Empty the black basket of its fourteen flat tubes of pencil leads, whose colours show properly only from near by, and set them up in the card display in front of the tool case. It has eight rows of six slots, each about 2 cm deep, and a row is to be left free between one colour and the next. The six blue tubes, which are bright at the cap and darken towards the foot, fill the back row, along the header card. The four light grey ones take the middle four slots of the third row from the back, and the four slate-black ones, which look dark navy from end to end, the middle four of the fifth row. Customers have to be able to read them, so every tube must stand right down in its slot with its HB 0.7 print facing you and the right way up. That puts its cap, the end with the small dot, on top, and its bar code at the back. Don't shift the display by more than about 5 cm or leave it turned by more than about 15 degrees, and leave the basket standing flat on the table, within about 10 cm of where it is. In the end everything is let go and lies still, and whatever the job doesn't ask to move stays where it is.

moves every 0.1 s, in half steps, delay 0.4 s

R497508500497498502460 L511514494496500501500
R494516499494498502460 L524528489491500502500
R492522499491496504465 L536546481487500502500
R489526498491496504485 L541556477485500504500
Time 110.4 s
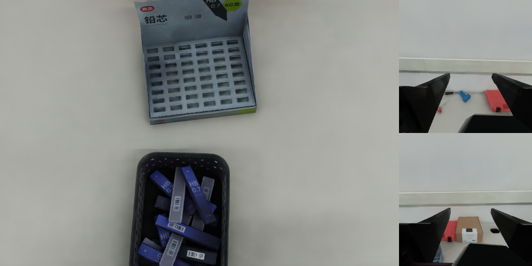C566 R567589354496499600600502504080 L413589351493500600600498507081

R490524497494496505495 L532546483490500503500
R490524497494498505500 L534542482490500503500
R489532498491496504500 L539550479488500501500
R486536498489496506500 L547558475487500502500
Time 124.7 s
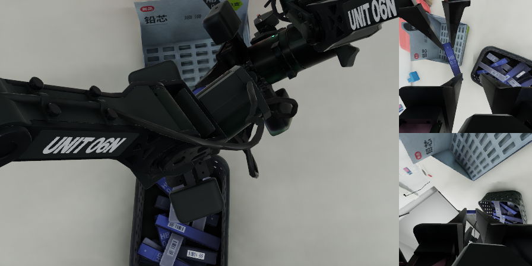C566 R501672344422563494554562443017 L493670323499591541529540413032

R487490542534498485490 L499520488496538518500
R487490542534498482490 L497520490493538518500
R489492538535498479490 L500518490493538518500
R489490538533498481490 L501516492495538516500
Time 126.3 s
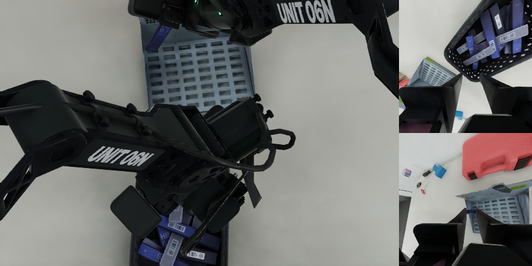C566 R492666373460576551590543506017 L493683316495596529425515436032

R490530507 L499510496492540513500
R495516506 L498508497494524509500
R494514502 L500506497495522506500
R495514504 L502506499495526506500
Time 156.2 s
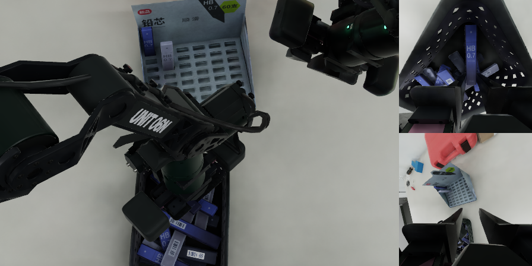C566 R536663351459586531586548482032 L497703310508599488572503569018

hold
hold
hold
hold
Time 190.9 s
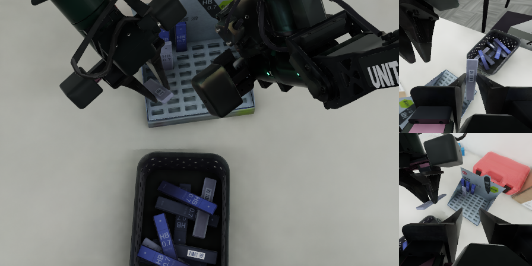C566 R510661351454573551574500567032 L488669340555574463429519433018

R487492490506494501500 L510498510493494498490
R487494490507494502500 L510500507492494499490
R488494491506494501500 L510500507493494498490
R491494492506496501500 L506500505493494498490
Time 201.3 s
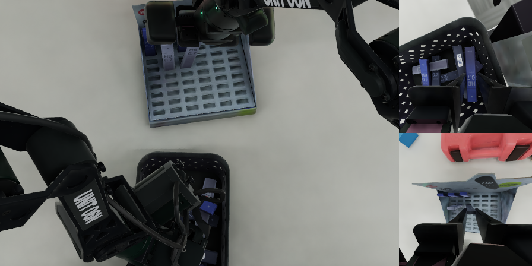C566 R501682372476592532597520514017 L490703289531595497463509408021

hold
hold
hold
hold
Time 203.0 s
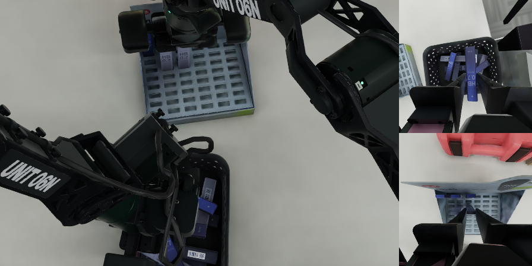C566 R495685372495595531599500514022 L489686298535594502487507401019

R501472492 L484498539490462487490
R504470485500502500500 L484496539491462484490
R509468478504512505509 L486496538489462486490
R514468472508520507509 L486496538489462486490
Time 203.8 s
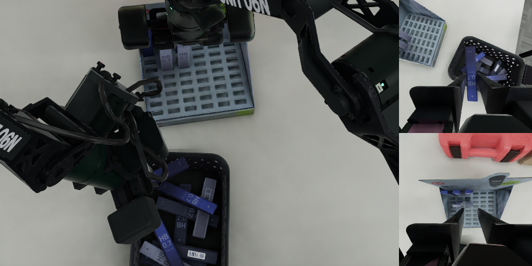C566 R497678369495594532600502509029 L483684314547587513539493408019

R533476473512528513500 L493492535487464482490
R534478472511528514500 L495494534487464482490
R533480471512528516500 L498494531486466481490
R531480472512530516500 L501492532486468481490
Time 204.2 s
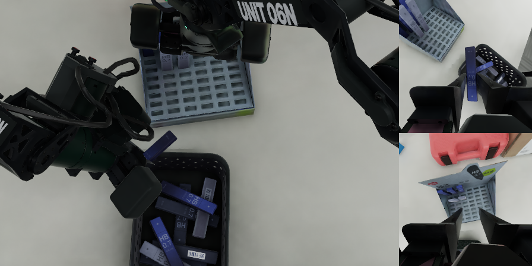C566 R502673363496591540599508490032 L481683321552583519560481422019

R529482471512530516500 L504490532486468481490
R524482472513528518500 L505490531485466479490
R521484475514528519500 L507492527483466478490
R518486474513528520500 L507490527483468478490
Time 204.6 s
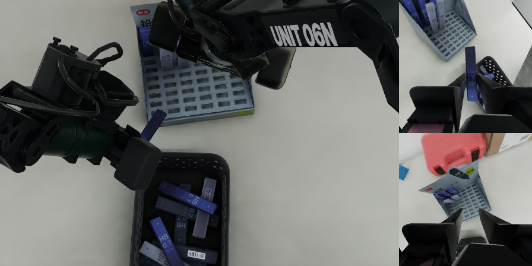C566 R508669357496587549594520472032 L480683328556579524573466441019

R509488476513528520500 L510490527485470479490
R504490475513528520500 L515488526483470478490
R497494475513528520500 L516488525482468476490
R491494477514526522500 L518488524482470476490
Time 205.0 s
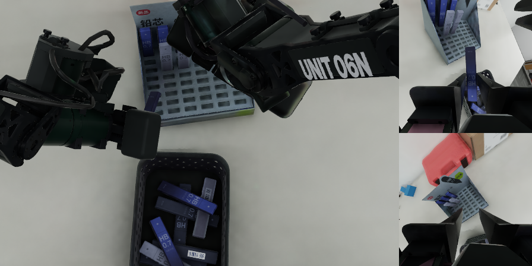C566 R513665352497582557584534457032 L481681333561574530579450464019

R487496480514526522500 L519488523482472476490
R483498480512524523500 L518488521482472476490
R478498481512524523500 L520488520481472474490
R477502482512524523500 L523486521481474474490
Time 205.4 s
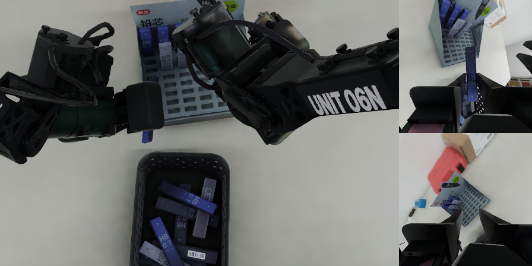C566 R513663347497576565568549446032 L484679338565568535575435487019

R476502485512524523500 L524486522483474473490
R476502485512520523500 L523488518481474474490
R478502487511518522500 L522486519483474473490
R478502487511518522500 L522488516480476473490
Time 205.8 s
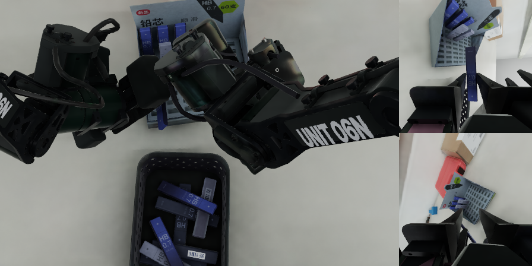C566 R509663343498569573549564441032 L487677342568562540564423510019

R482500489511518522500 L521488515479476471490
R484500492510514520500 L519488516481478472490
R492500496506510511500 L514492509490486483490
R496500495504508509500 L510492510491488484490
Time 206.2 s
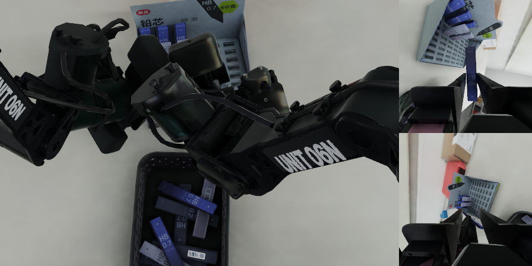C566 R504663340498562578530575441032 L492675346571555545545416530019

R495498494506508511500 L509494508488488484490
R497500492504506509500 L509492508486486481490
R499500496502504506500 L506494505492492489490
R501500494 L503494508496494491490
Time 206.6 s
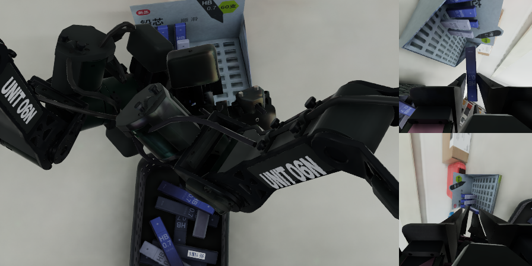C566 R501663339499557582516581444032 L495674348573549549528415544019

R502500493 L504494512494494489490
R502498493 L504494512490492487490
R502500496 L503496508494494492490
L501496504
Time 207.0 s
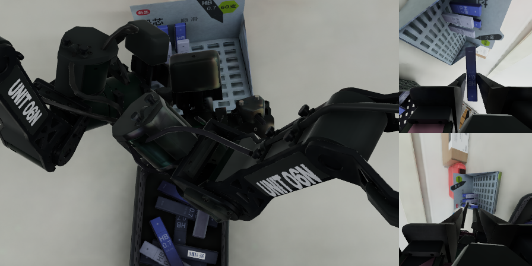C566 R501663338499555583510583445032 L496673349574545550516416552019

hold
hold
hold
hold
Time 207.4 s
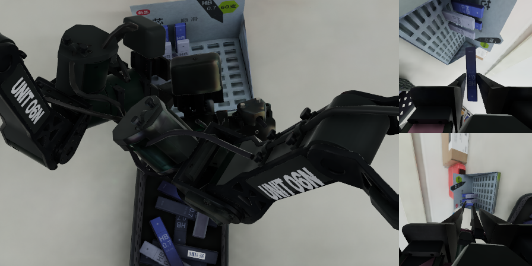C566 R501663337499555583510583445032 L497673351574543552508418557019

R500506510502500499500
R499510523
R499514528504500499500
R497516527
R498514521
R498510517
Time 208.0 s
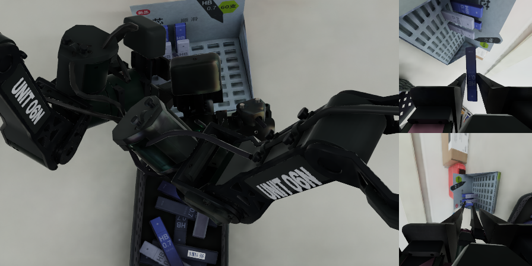C566 R501664338499555584510583446032 L497673351574543552508418556019

R500506510500500500467
R499504506500500500467
R501502502500500500480 L500500500500500500515
R498500501500500500483 L500500500500500500515
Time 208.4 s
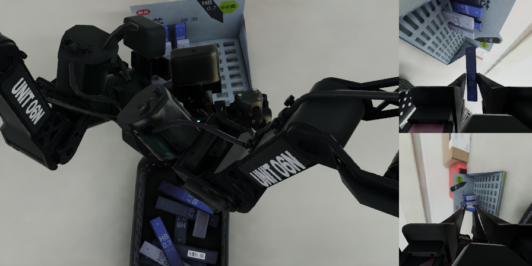C566 R501666343499553585510584447032 L497673351574543552508418556018

R500500500500500500483 L499498498500500500513
R500500500500500500483 L496500498
L488494491
L480488487
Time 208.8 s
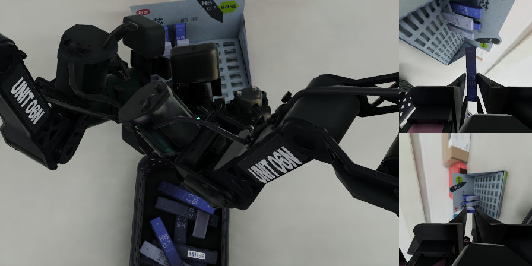C566 R501667344499553585510584447017 L497672351574543552508418556025

R508488501494490489490 L481490484498502501500
R517476502489478478490 L488494487495502504500
R519468518488472474490 L491500482493502508500
R521474532487472472490 L492502476492500509500
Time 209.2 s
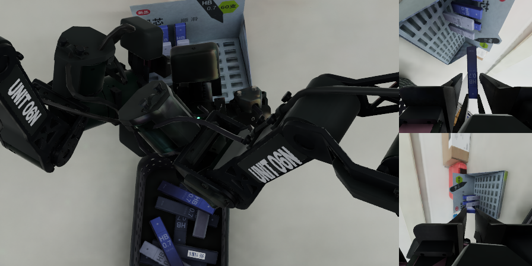C566 R501667344499553585510584447017 L495672350574543552508418556032

R517480540488470474490 L495508469488500511500
R515486544489470476490 L498512464488502514500
R512492543489468476490 L501516464486502515500
R509492546489468476490 L503516463486502515500
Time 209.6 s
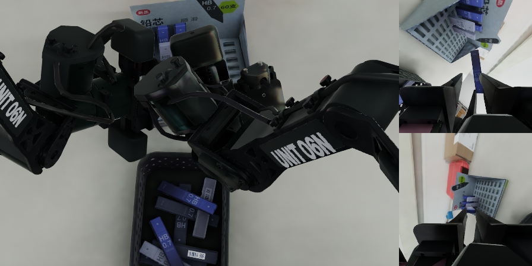C566 R504663346495559580528578444017 L493671346573547550511420559032

R509496543491466477490 L504516465485502516500
R508496541491466477490 L505520464483502518500
R507498540492466479490 L507516465483500518500
R508498541492466479490 L507516465483500518500
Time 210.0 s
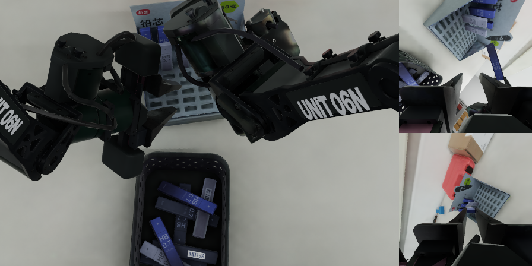C566 R507660355490567573552566446017 L493673340569558545519427565032

R507498540493464480490 L506516468483502518500
R506498538493464480490 L507516470484502519500
R507496537494464482490 L507516470483500520500
R506496535494464482490 L507516470483500520500
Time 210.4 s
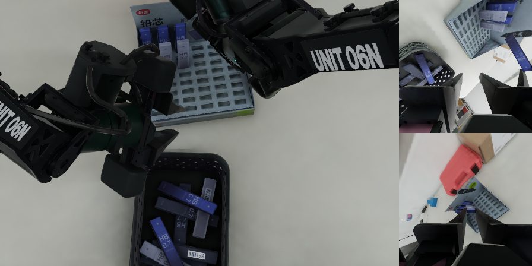C566 R509659362485573566570555455017 L493676333562569537527436572032

R505498534492462483490 L506516471482502519500
R507502532492462483490 L507514472482502519500
R503504530496462485490 L507514475483500520500
R502514526496462485490 L507514475483500520500
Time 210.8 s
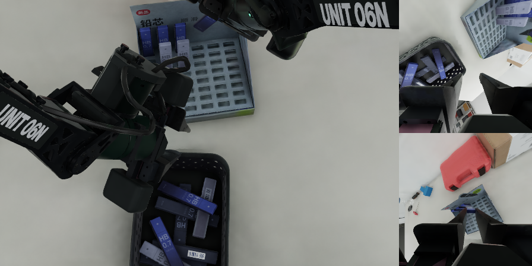C566 R510659371478580556587542475017 L495680326551582527537451579032

R498522521496464488490 L506512478484502519500
R495528516494466489490 L505512479484502519500
R490536510498480494490 L503512480484500519500
R488538507499492498490 L501512484484500519500
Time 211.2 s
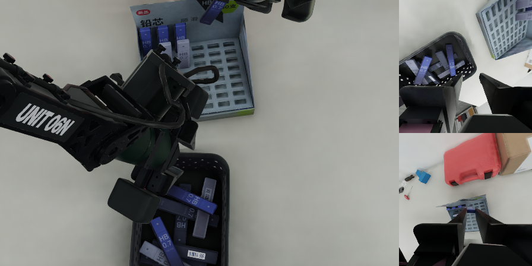C566 R511660377473584546595531497017 L496683320540590516543467584032

R488538504 L502510486485500516500
R490534503 L503508490486500515500
R491520502 L502506493493500510500
R492518503 L501506494493500510500
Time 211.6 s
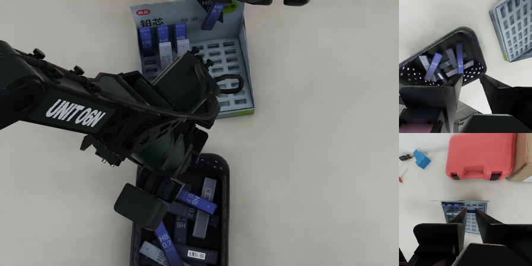C566 R511665380470587539595526515017 L496685317529596506547480586032

R495518504 L499506496491502512500
R495516504 L502504499492500509500
R497514502 L500504497495500506500
R494512502 L502504499496500505500
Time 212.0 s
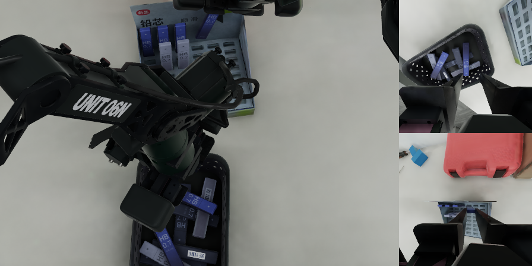C566 R508672380470587538595526515017 L497687314518598498548493587032

R496512501 L500504497496500505500
R496508501 L502504499
R497508502 L502502499497500502500
R495510504 L500504500
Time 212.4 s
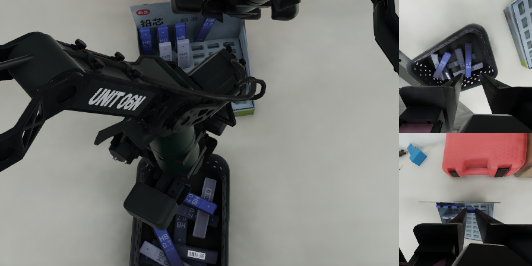C566 R508674380470587538595526515017 L497688314513599493549500587032

R497510502
R497506500
hold
hold
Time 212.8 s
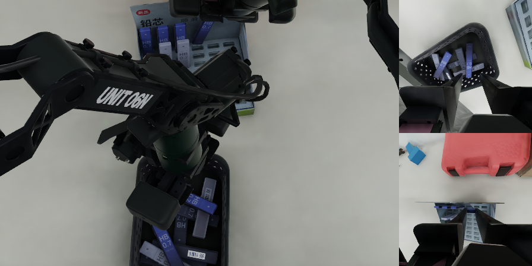C566 R507677381470587538595526515017 L497689314510599491549503587032

hold
hold
hold
hold
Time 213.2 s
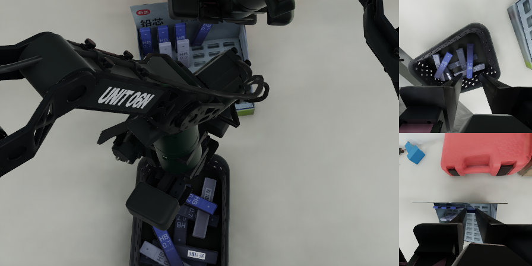C566 R507678381470587538595526515017 L497689313510599490549504587032

R499504496 L503504500
R501506492502496499490 L504510499
R501508494 L504518499
R499506498 L503522498
R498504501 L503524498
R500508500 L503524498
R500508500 L503526498503502500500
R500506500 L504526499
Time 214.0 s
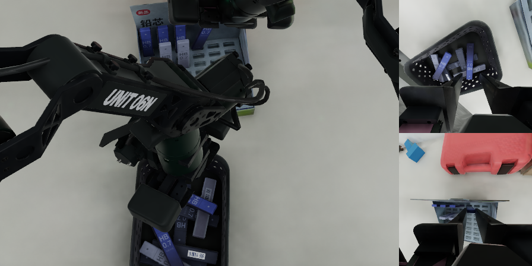C566 R507679380470587539595526517017 L497691313510599490549504587032

R500506500 L504526499
R501504502 L503524498
L503520498
R502504503 L502520499502500499500
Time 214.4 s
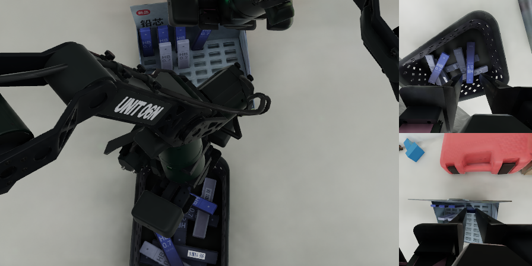C566 R506680380470587539595526517017 L498696313510599491549503587032

R504504502 L503518500
R506504501 L500516500
R507504500 L503510500
R508504497 L502510499
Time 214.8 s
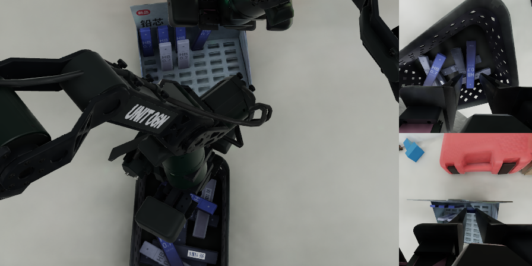C566 R506681380469587539595526517017 L499701312510599491549503587032

R502506499500502493490 L500508500
R496508498499502488490 L501506502
R490504500499502486490 L500504500500500500468
R488504501499500488490 L500502500500498500468
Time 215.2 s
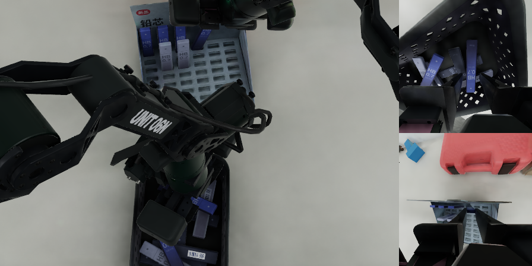C566 R507681380469587539595527517017 L499704312510599492550502587032

R490504500499500488490 L500500500500498500480
R492506499498502487490 L499500498500500500483
R490504500499500488490 L499500498500502500483
R494502502501500494490 L497502500500500500483
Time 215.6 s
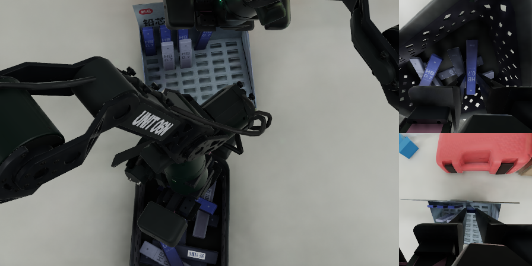C566 R507682380475589539597520516017 L499705312510599492550502587020

R498500501
hold
hold
hold
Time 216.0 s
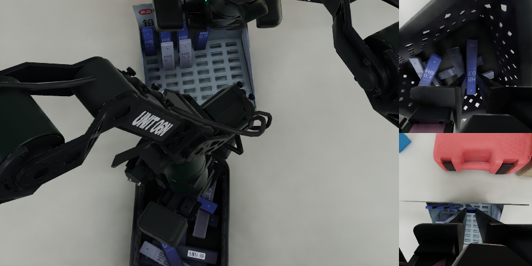C566 R504683380483591538598511516017 L499705312510599492549502587018

R488504501498502487490 L500494500
R475506503498502474490 L500488500
R476504505500500480490 L500478500
R490510503500500493490 L500472500
R501510504 L499464498
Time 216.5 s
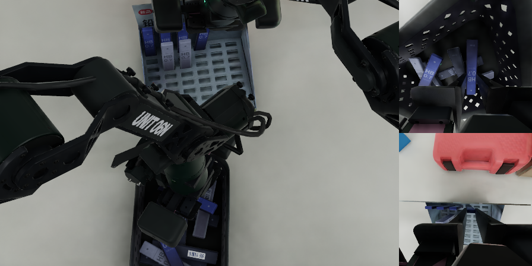C566 R504683381484591538598510516017 L499705312511599492549502587018

R501506502 L499456498
R499504498500500500514 L500440503
R497502500500500500507 L498432504
R497502500500500500506 L498436517508494497490
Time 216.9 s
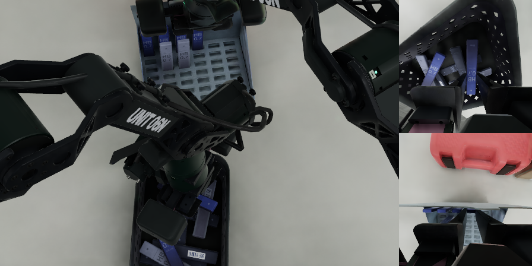C566 R501685381494593537599500516017 L499700312510599492549502587018

L496446528514490495490
R500490500 L493462535518486491490
R502480499 L493472538522484489490
R504464485501502504500 L492484536523484488490
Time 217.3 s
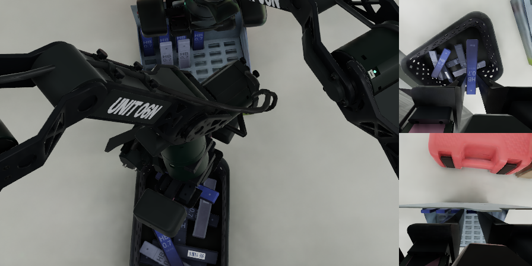C566 R501686381494593537599500515025 L499689312511599492549501587018

R506456471500506507500 L492486536525484487490
R509460461500516517508 L491488534525482487490
R509464461502524526508 L492488536524482485490
R511476462503528530506 L493488535524482485490
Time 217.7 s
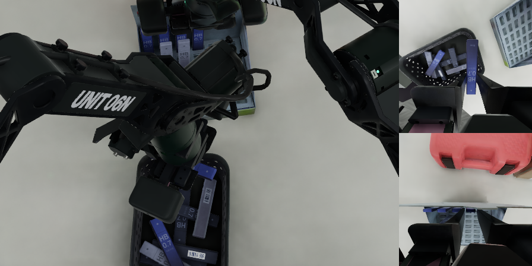C566 R502683380494593537599500515024 L498682319517598506540488591018

R515478464501530532500 L495488536524482482490
R513482463500528530500 L496490535524482482490
R515486464497528530500 L496490535524482482490
R512486466498526531500 L499488536522484483490
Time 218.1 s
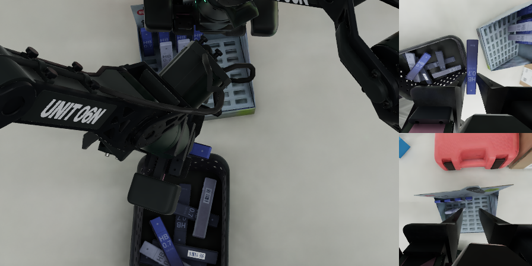C566 R503676373487591539599513503031 L496680326524594525527469591018

R509484466497526532500 L501488534521484482490
R508484467495526534500 L501492534521486482490
R507486465494524532500 L501492532520486483490
R504488465494524532500 L504492529518488484490
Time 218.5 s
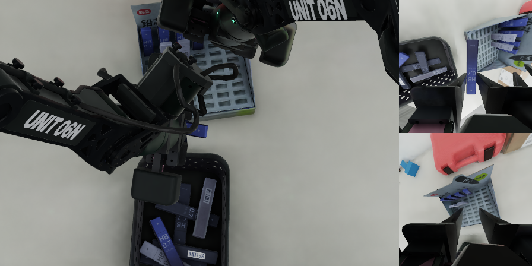C566 R506672367479588543594530485032 L495679331530586541514454588018

R502488466494524532500 L505492526516490485490
R501490464491524532500 L502494523514490485490
R497490462489522533500 L501496522514490485490
R498490464491524534500 L503494520515492486490
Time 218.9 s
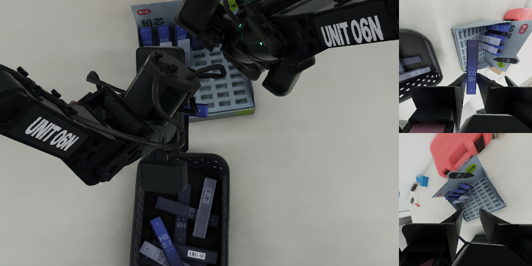C566 R508669359467583546579551465032 L496676339535574557497440580018

R497492465489522533500 L503494518513494488490
R496494478494512519500 L500498510507496492490
R496494481494510519500 L500498507505496494490
R497494480491512522500 L500498507507496492490
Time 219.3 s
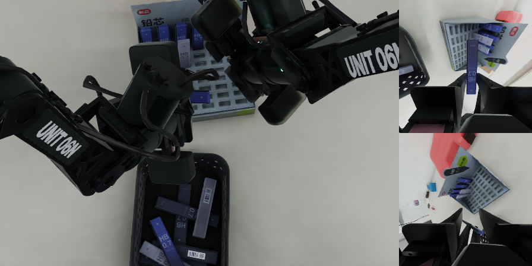C566 R508668352457577547559563450032 L496675343538564567486433572018

R498498481492512519500 L500500507505496494490
R496496485493510518500 L498498507504496495490
R498496487495510516500 L499498506505498496490
R498496487493510518500 L500498507505498496490
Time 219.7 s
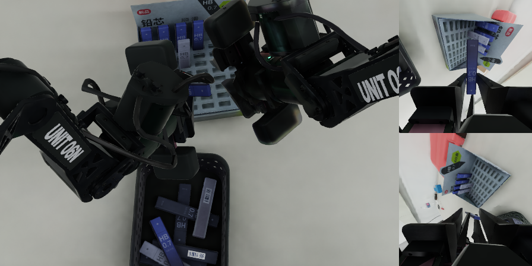C566 R508666347451572549542569441032 L497675346539558572480429568018

R497496490495506514500
R498496491498502507500 L500498503
R500496490 L499496506502498499490
R500494490500502503500 L502496506
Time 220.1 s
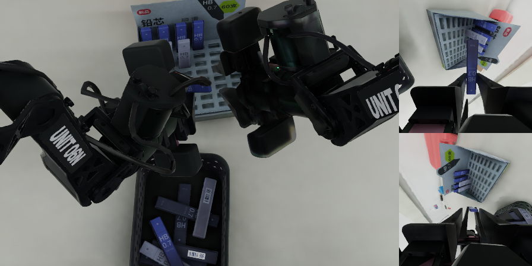C566 R508666344446568550528570434032 L497675347540554574476428565018

R501496494 L501496504
hold
hold
hold
